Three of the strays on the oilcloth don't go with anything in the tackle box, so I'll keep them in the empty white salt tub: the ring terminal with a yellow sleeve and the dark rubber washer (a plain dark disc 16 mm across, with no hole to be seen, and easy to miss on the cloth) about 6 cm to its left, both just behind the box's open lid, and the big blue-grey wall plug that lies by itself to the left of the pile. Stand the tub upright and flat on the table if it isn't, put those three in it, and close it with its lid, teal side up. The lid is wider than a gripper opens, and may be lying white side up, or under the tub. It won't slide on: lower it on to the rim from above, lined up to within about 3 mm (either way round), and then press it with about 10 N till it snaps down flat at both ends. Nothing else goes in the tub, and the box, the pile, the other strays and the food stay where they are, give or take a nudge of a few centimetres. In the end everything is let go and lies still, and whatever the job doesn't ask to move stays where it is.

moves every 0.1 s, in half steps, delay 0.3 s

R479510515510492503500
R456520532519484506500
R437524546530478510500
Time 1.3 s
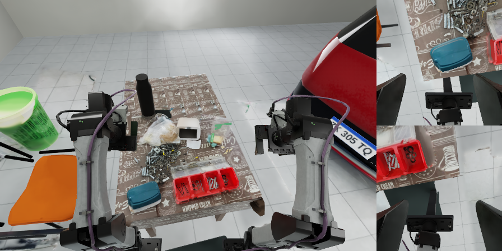C548 R582641343501589546600499500087 L444639344499587550600500501087

R422512556541472512500
R436494551541478512500
R435490557545478514500
R430494563546478516500
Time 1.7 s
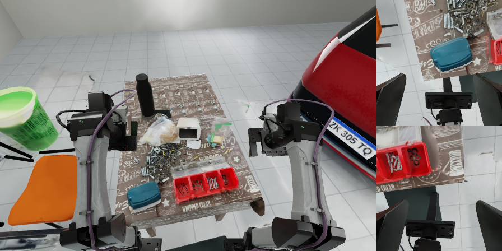C548 R575649347495587550600501509087 L444639344499587550600500501087

R436494554541480515500
R431490558542478517500
R428486565545476517500
R434484553541478515500
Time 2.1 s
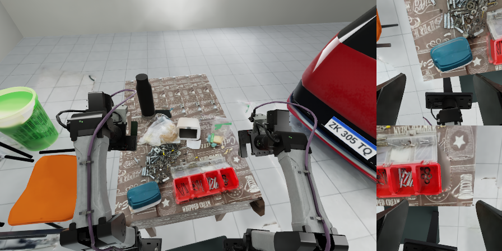C548 R567654353485578560598503520087 L444639344499587550600500501087

R428484555543478518500
R425482560546476519500
R432478549543478518500
R428476555545476517500
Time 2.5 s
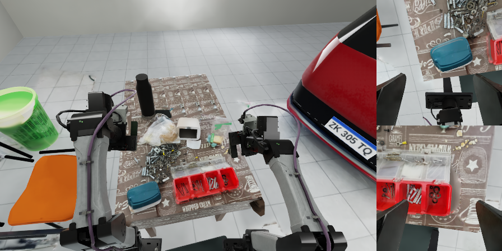C548 R559658360475569568595504531087 L444639344499587550600500501087

R426474558546476519500
R432474552543476518500
R434474548540478518500
R442476547536480516500
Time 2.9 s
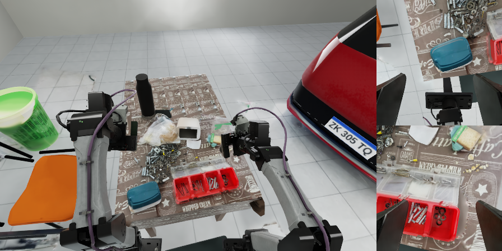C548 R550663366464558573591504541087 L444639344499587550600500501087

R443482541531480515500
R451482535527482513500
R457480529524484512500
R464478521520486510500
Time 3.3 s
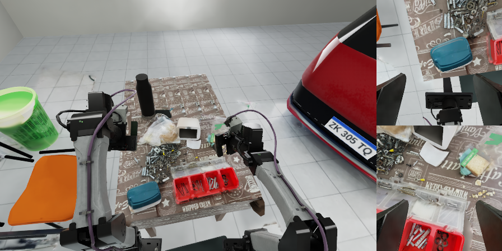C548 R543664372456546577587502549087 L444639344499587550600500501087

R467480516517488510500
R468484514516488508500
R468488514514488509500
R467490512513488508500
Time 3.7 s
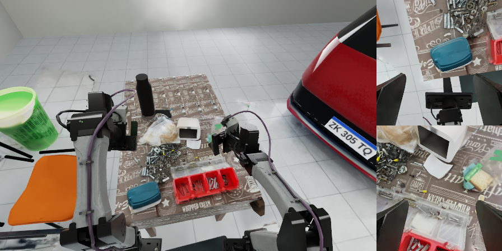C548 R539664375451539578585500553087 L444639344499587550600500501087

R469490512513488508500
R471488508510490507500
R477486506510492507500
R482486503507492507500
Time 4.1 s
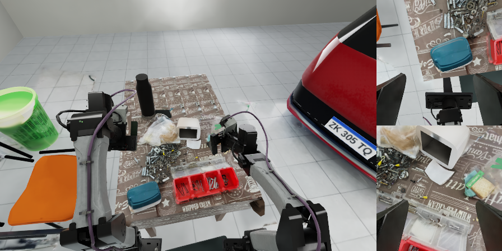C548 R537664377448535578583499555087 L444639344499587550600500501087

R483486500506494505500
R483488500505494506500
R483488500505494506500
R486490501504494505500
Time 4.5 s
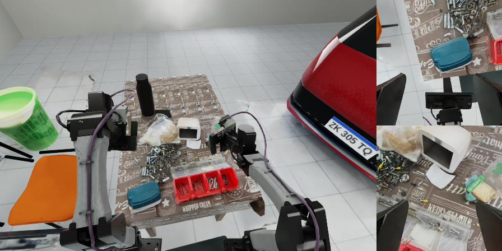C548 R536664378447534578583499556087 L444639344499587550600500501087

R490494500
R494498499
hold
hold
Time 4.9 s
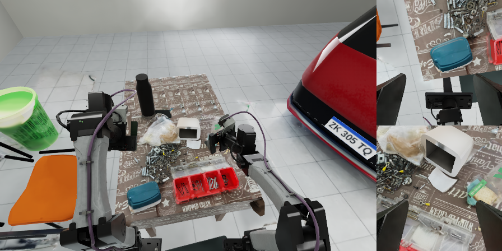C548 R535663378445531578581499558087 L444639344499587550600500501087

hold
hold
R493518517503514500492
R484534536507528503492
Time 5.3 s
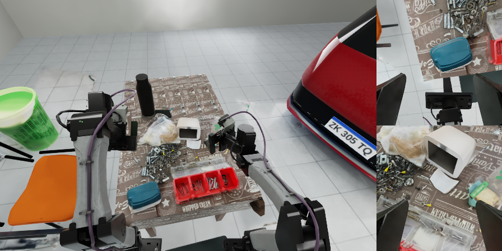C548 R534663378444530577581499559087 L444639344499587550600500501087

R480552554510542503486
R489552570512556503491
R500540582518564504485
R503528586522570504490
R511524583524572505485
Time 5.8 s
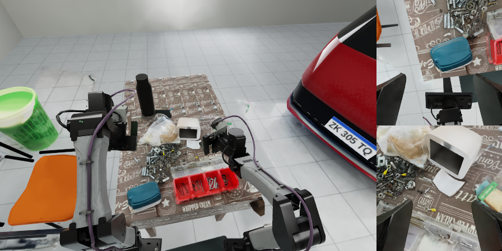C548 R526673381451531581586500552071 L444639344499587550600500501087

R513520582526572506491
R514512581527564507491
R514500581529554509500
R519482563526540508500
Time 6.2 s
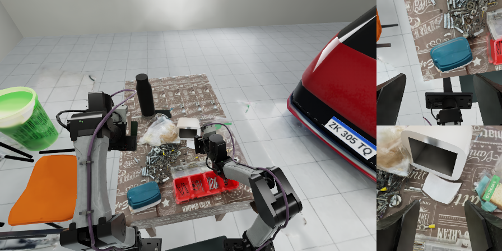C548 R522687390474530592596497528053 L444639344499587550600500501087

R516482553520532508500
R513486545517526507500
R506494542516522505500
R508500531512518503500
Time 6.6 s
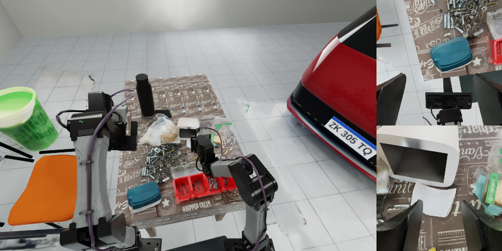C548 R522694398490523597599496511049 L444639344499587550600500501087

R509498526510516503500
R507490527510514503500
R506488528510514503500
R506492525510514503500
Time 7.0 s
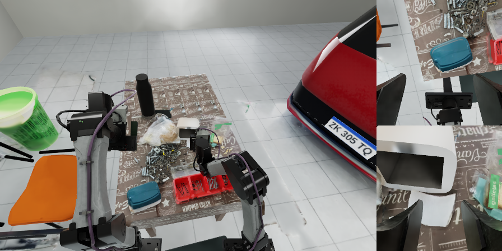C548 R522697401495521598600497506049 L444639344499587550600500501087

R508494521508512501500
R508496521508512501495
R506494523508512501495
R506490523507512503500
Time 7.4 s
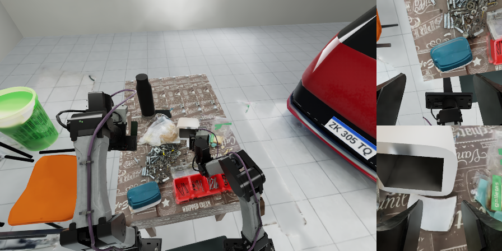C548 R521699403497519598600498504049 L444639344499587550600500501087

R509486519506512501500
R509482516506510501500
R508484514506510501500
R509486513506510501500
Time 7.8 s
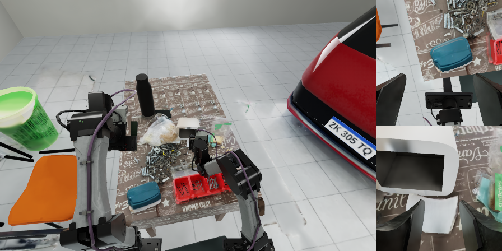C548 R521701404498518598600498503045 L444639344499587550600500501087

R509484513506510501500
R508488511504508499500
R505492506503506500500
R504500502
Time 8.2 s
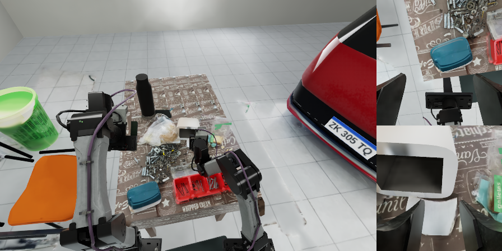C548 R521699405500517599600498501045 L444639344499587550600500501087

hold
hold
hold
hold
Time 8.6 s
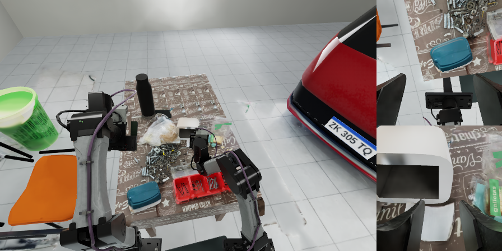C548 R522698406502516599600498498045 L444639344499587550600500501087

hold
R501512512
R503526525
R506534535498500501500
R508534539
R509520543
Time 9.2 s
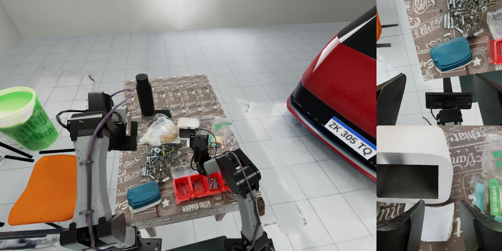C548 R522700407503515599600498498045 L444639344499587550600500501087

R509510546
R505506544
R504510539
R504516529494494499500
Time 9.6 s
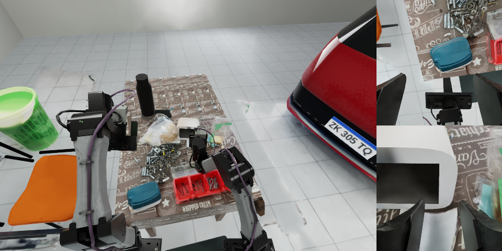C548 R522705413505515599600498496045 L444639344499587550600500501087

R505520521492494499500
R507522510490494497460
R505522504490496497460
R503522500490494497474
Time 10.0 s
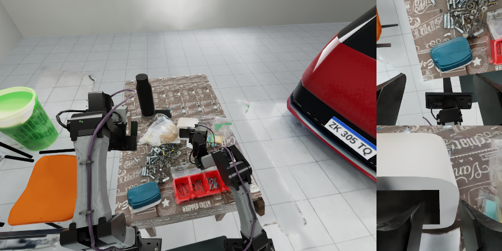C548 R522703419504512599600501496045 L444639344499587550600500501087

R500522500490496497483
R500522500492496499483
R500522500492496499483
R502520499492496499490
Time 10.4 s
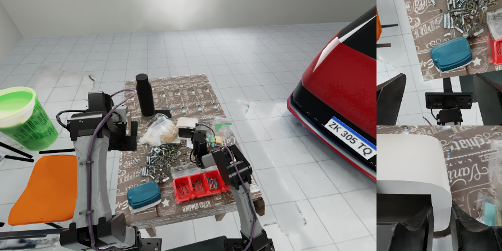C548 R523703419504513599600500496019 L444639344499587550600500501087

R502520499492496499490
R512506499488496497490
R524494500485496496490
R530482493475496496490 L496526515496492498500
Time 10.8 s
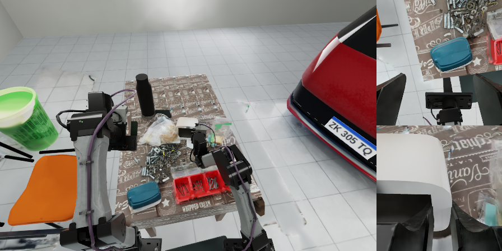C548 R523703420504513599600500496019 L444639344499587550600500501087

R536470489466498495490 L491550531495484496500
R532470486471502494490 L492546530495484496500
R530466483474504494490 L489550540498480497500
R528460480474504494490 L486552549498476497500
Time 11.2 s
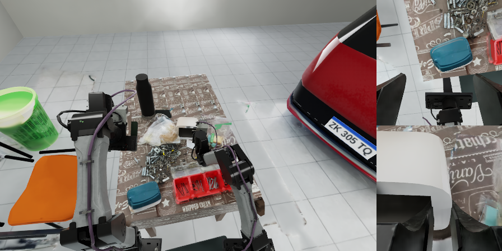C548 R523704420498522598600501502018 L444642344500588548600499503087

R526450481472504496490 L484566553495472496500
R524448482479504495490 L487548547498478497500
R521442485480504497490 L487550547499476498500
R518434484482502499490 L487552547499474498500
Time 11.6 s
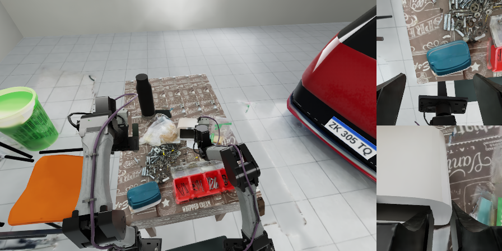C548 R525705418498538592600500503018 L442652350498590543599496512087

R517428485479502498490 L483566552496470498500
R515428487486502498490 L488554541496476498500
R514428485486502498490 L487554544496476498500
R511430485483500497490 L487554547498474497500
